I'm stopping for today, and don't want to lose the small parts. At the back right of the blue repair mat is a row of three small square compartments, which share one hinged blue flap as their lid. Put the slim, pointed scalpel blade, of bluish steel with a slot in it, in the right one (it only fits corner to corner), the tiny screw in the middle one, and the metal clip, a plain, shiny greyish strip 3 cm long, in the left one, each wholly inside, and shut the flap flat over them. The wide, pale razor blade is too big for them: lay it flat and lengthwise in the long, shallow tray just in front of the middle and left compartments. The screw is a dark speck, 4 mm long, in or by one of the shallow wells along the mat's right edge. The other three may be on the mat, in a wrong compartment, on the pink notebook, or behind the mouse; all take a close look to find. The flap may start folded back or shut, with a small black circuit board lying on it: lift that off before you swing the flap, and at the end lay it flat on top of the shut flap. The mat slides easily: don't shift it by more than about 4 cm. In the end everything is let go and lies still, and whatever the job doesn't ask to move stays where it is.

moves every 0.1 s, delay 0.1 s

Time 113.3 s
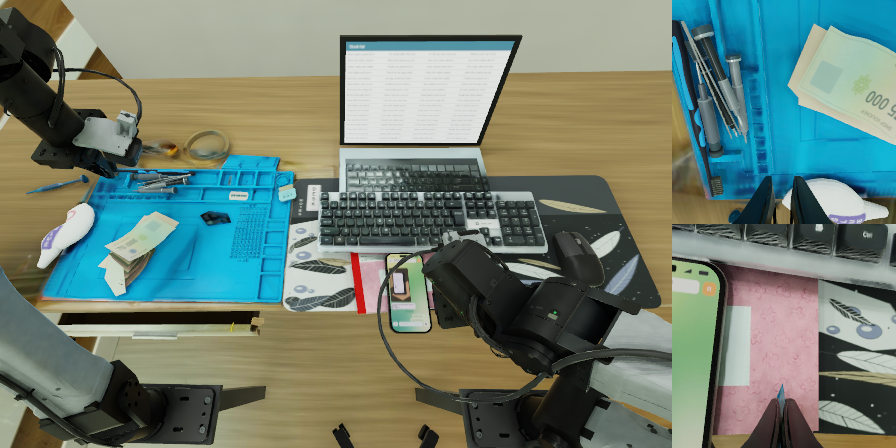C563 R549630285507589544598486512004 L398609330500600500496500400011

R455472535506493507500
R458479533507494508500
R452480536509493510500
R445477542512492513500
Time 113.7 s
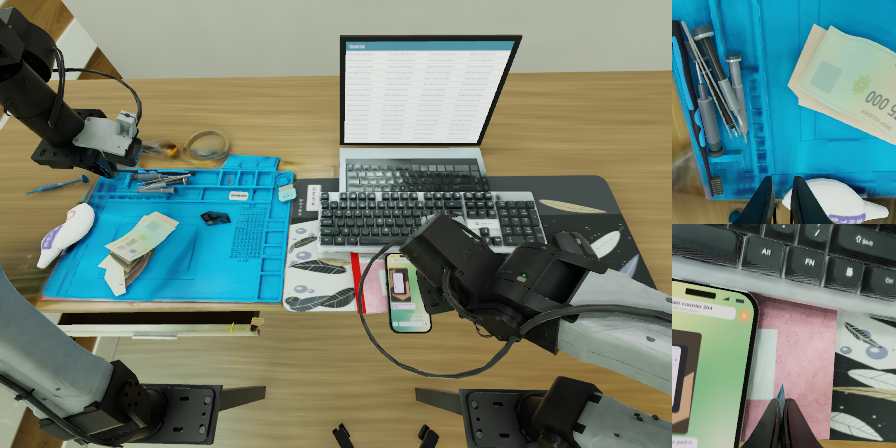C563 R544628289510591540597482518004 L398609330500600500496500400011

R447476542512493514500
R444475545513492514500
R441474546513492514500
R445475543512493514500
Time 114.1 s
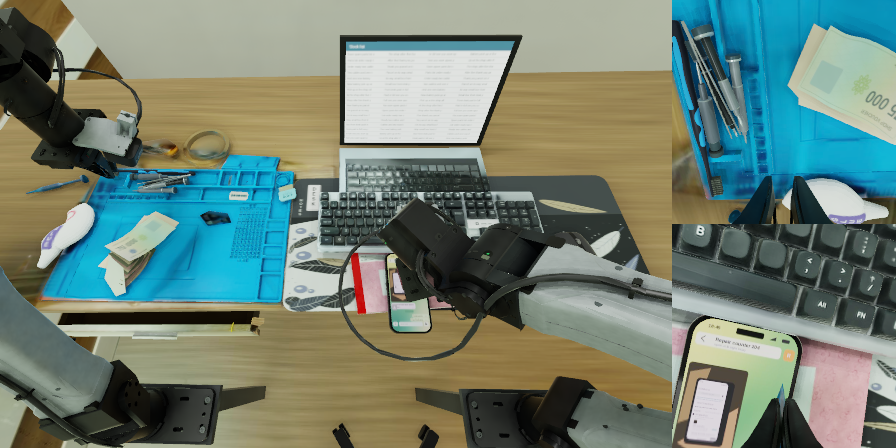C563 R535628295505591541595483525004 L398609330500600500496500400011

R443475544512492515500
R442475545512492514500
R445474542512493514500
R443474544512492514500
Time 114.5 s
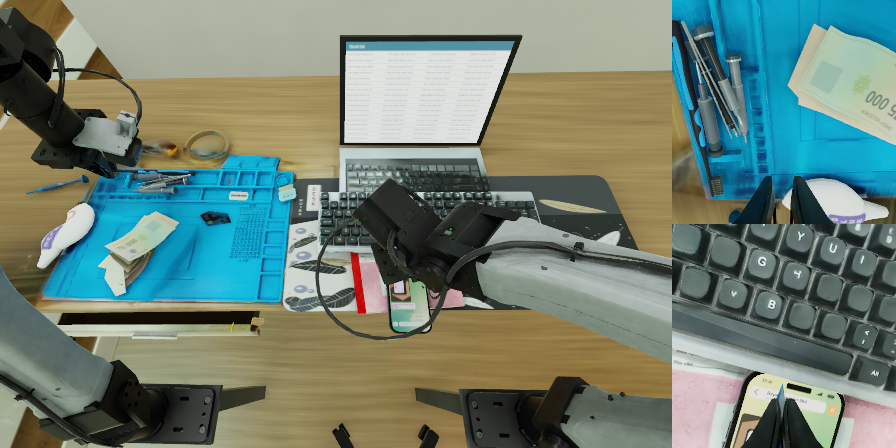C563 R526628301501591542594485530004 L398609330500600500496500400011

R441474544512491514500
R445474541512492514500
R443474543512492514500
R442474543511491514500
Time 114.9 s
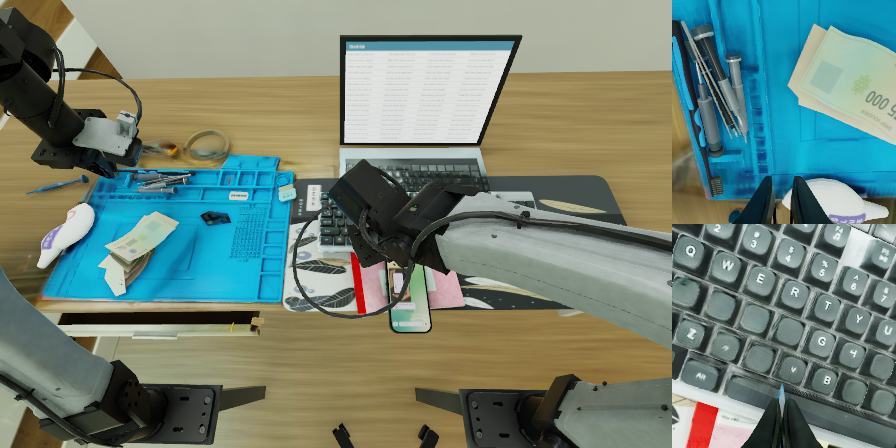C563 R517628308496591542592487536004 L398609330500600500496500400011

R445474541511493514500
R443474542511492514500
R443474542511491514500
R446474540511492514500
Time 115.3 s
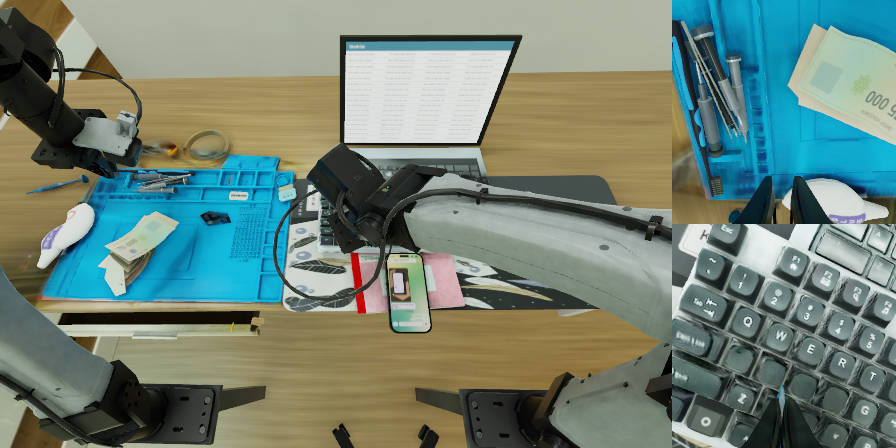C563 R507628314491590542590489542004 L398609330500600500496500400011

R445474540511492514500
R444474541511492514500
R447473539510493513500
R446474540510492513500
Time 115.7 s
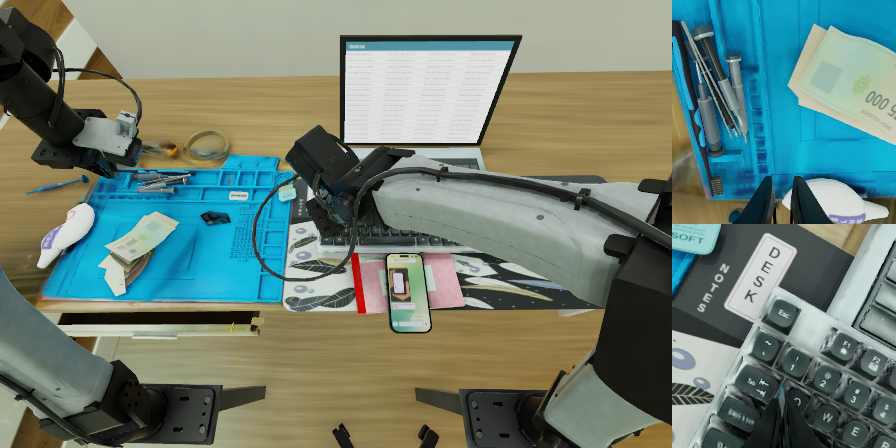C563 R497628322485589543587492548004 L398609330500600500496500400011

R446475540509491513500
R451476536509492512500
R450477537509492512500
R449476537509491511500
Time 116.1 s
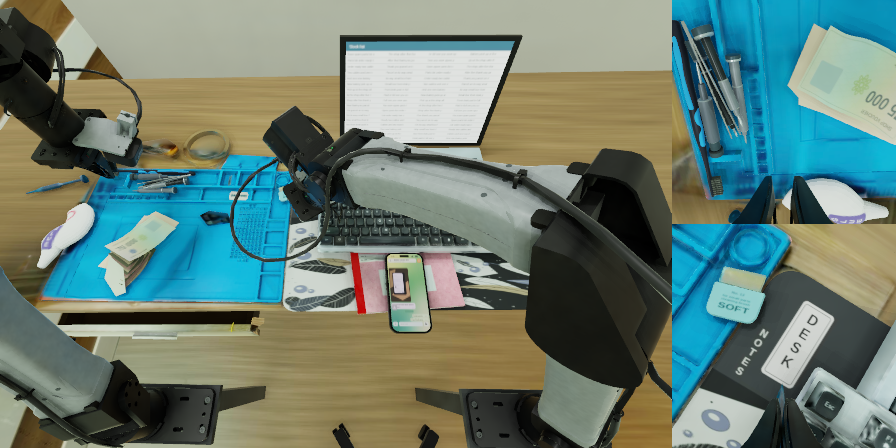C563 R487627329479588542584494554004 L398609330500600500496500400011

R453475536509492512500
R452476536508492512500
R452477536508492511500
R454476535508493511500
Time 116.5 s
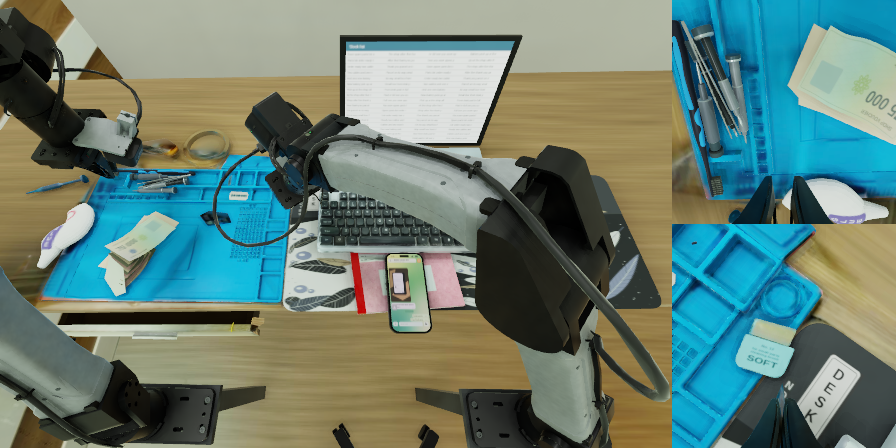C563 R477627335473587541580496560004 L398609330500600500496500400011

R454479534508492511500
R456482533507491510500
R458481531507492510500
R466491525506494509500
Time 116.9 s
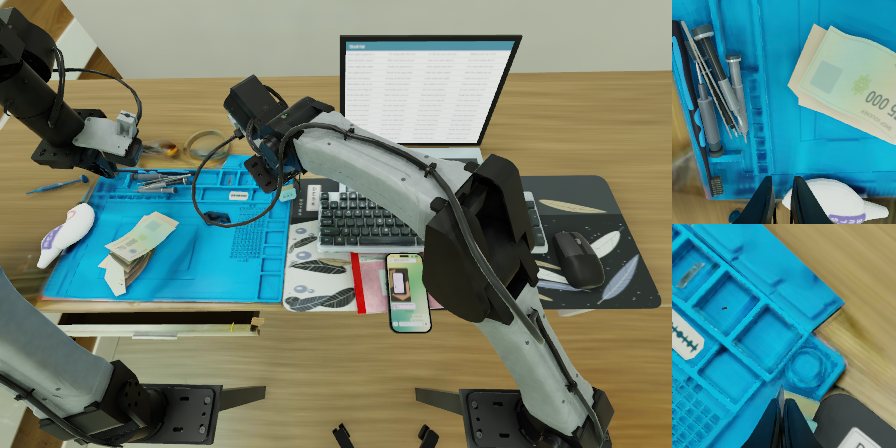C563 R466626343468585541576497565004 L398609330500600500496500400011

R475498519505495507500
R479497517505497507500
R481496516506498508500
R483494515506498509500
